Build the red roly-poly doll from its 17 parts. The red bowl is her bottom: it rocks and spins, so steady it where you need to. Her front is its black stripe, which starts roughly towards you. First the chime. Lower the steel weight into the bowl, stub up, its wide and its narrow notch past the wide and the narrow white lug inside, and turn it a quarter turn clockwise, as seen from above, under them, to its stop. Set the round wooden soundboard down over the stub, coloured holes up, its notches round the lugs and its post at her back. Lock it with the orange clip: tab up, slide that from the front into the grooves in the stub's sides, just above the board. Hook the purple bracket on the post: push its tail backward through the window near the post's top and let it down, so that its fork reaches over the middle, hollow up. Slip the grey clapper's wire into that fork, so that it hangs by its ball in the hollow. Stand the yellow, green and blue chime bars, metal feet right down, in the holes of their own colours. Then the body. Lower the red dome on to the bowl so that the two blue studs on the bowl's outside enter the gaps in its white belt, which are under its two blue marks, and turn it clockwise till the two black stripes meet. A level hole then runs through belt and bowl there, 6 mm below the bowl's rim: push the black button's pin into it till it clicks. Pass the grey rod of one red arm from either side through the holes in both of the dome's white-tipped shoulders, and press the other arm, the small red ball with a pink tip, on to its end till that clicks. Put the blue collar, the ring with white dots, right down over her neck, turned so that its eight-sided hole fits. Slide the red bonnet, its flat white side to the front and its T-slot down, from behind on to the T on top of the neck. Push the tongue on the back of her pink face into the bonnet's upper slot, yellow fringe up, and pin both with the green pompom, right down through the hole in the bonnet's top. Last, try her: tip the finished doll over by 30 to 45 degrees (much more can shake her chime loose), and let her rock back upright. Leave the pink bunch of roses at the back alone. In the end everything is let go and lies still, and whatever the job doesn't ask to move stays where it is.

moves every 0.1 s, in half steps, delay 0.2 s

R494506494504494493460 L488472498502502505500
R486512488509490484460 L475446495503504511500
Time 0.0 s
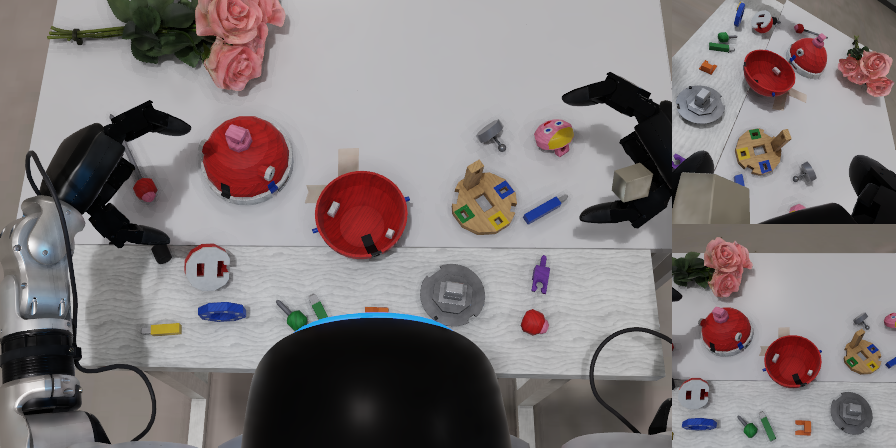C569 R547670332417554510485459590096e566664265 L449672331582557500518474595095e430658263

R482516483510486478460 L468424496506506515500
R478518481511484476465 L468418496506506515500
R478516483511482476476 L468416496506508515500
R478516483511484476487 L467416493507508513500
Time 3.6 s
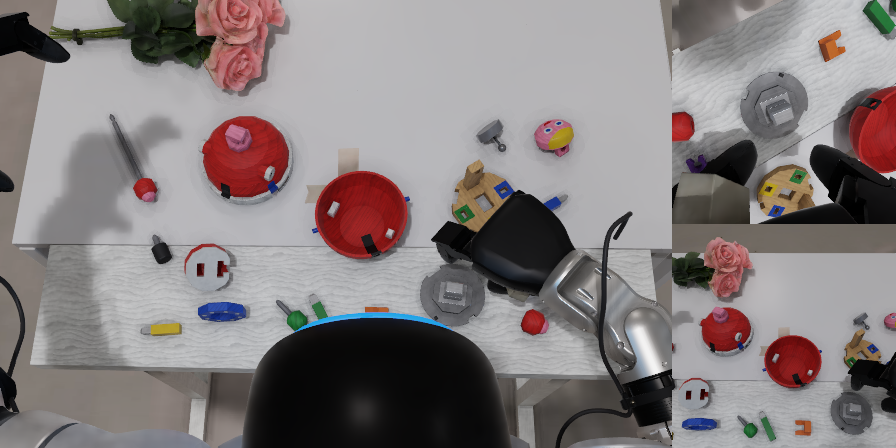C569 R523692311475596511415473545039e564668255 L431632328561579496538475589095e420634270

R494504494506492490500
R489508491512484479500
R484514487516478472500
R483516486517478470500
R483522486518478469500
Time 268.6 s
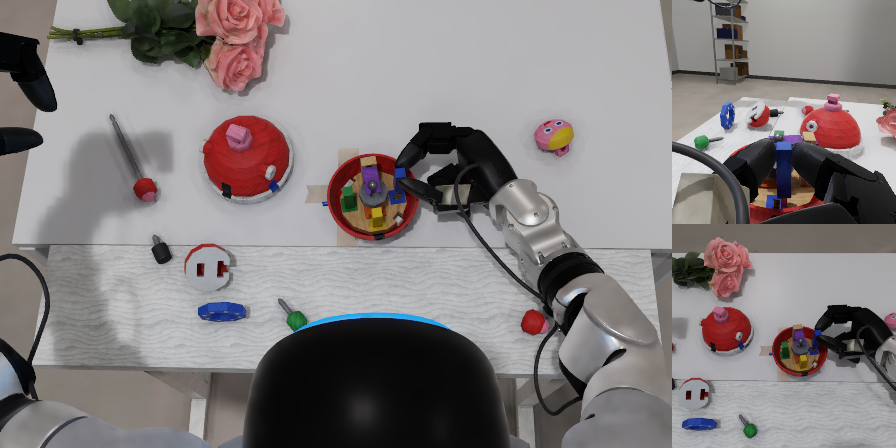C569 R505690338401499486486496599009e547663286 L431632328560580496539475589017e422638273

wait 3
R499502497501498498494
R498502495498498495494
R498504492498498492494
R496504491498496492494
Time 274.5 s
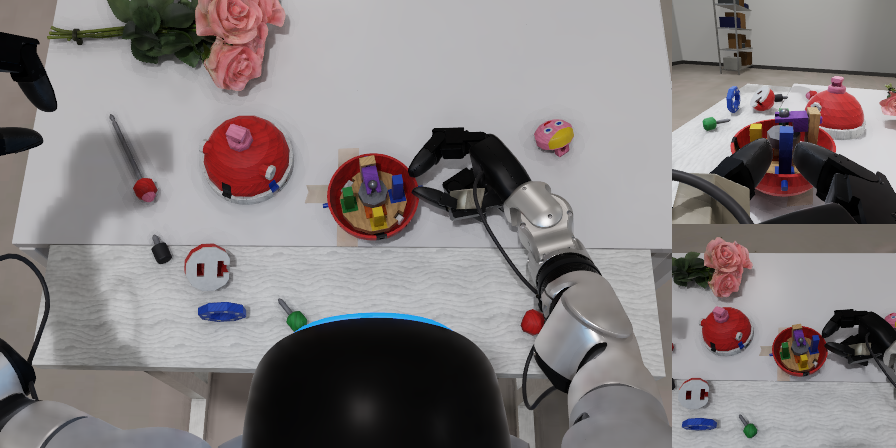C569 R510694338401504484484497599015e542663287 L431632328560580496539475589017e422638273

R506496501503500504505
R501496503501498503505
R499496502501498503505
R497496501501498503505
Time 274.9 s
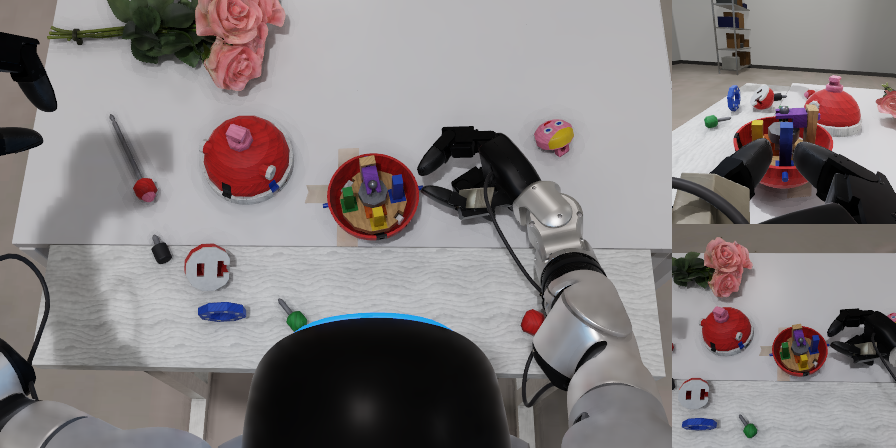C569 R512694338401504485485497599015e542663288 L431632328560580496539475589017e422638273

R497498501502498501505
R496498500502498501505
hold
hold
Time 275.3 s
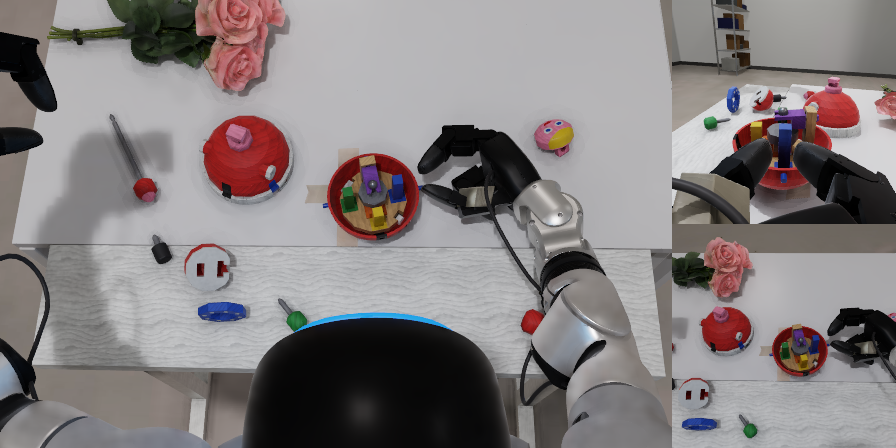C569 R512693338401504485485497599015e542662288 L431632328560580496539475589017e422638273

hold
hold
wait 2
R516492504512500491500 L512522511506508510525
R514488499511502488500 L512522511506508510525
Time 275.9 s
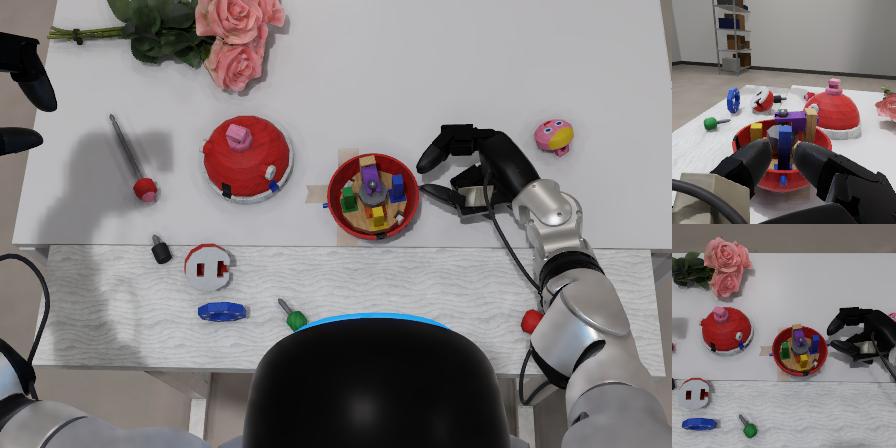C569 R512693338401503485485496599015e542662288 L431632328560580496539475589017e422638273

R525480496517506478500e606490465 L522540517511514518521
R536466488517506478500e628478455 L526544519513514518514
R541454475518502476500 L531552522513518521510
R529452477516498484500 L528548520512516520508
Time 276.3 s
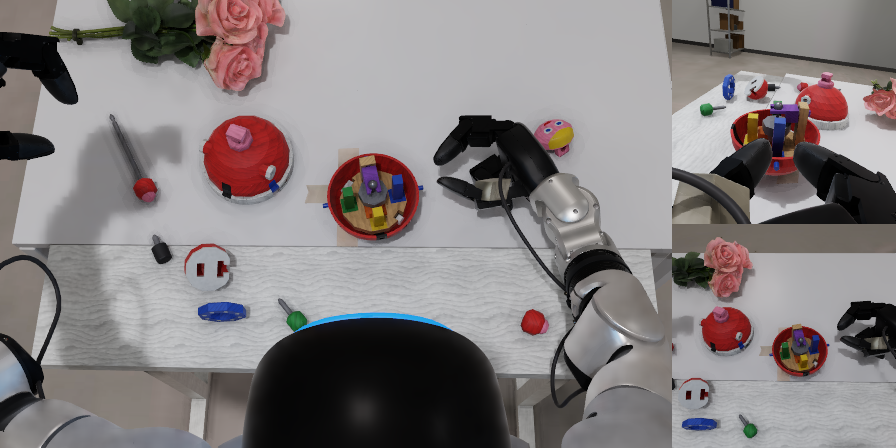C569 R518691339402515490488489599015e551661286 L434636330555583497545473585034e423640274

R551454483516502484500 L528550520512516520506
R555454483515504485500 L529550523512516520505
R563452482515504485500 L531552522512516520505
R542464491511504492500 L521534516507510513505
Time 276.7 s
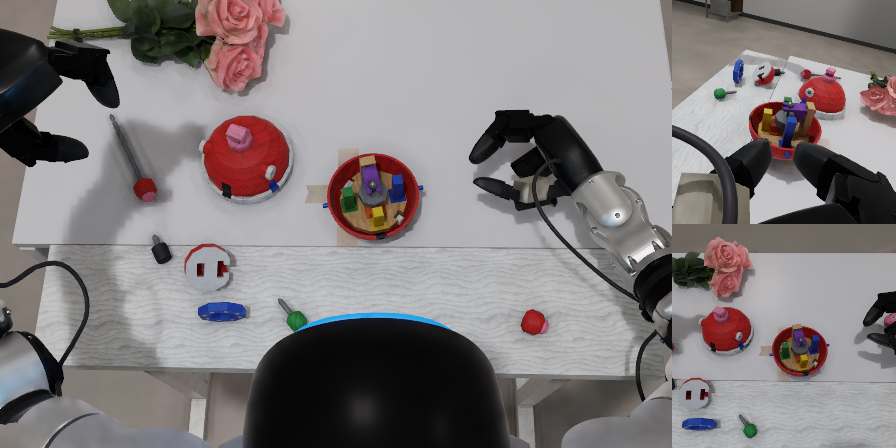C569 R527683336404528492486481597015e567654280 L438645333545589498556473578038e425643275

R542460494513504493500 L523538515507510513505
R553456491515504490500 L528544520510512515500
R571446487518506485500 L535556524513516518500
R545460493512504491500 L524538518508512514500
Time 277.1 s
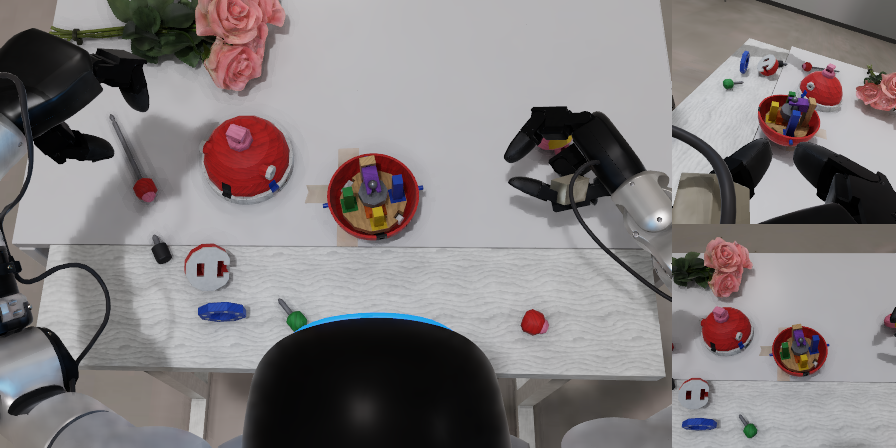C569 R535678333407535495486476596015e573649275 L442652336537593501563475573038e427645277

R543460492514504492500 L524542518507512513500
R553456491516506488500 L529548521508514514500
R573446488521508482500 L538562526511516518500
R548460492516504488500 L527544517507512516500
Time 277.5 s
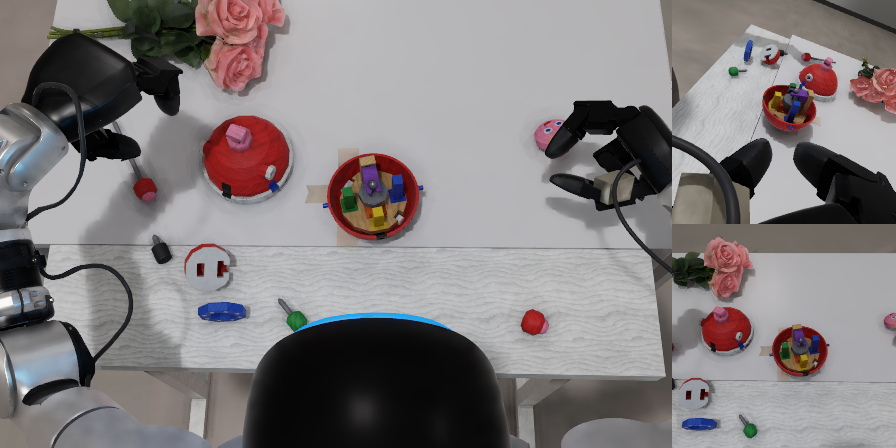C569 R544672331410543499485471595015e577643271 L446660340529596504570476567039e429647279

R548458492517504486500 L527546517507512516500
R555458492518506485500 L528544520508514514500
R565454490520508481500 L533552523508514514500
R550462493517506486500 L525544516507512513500
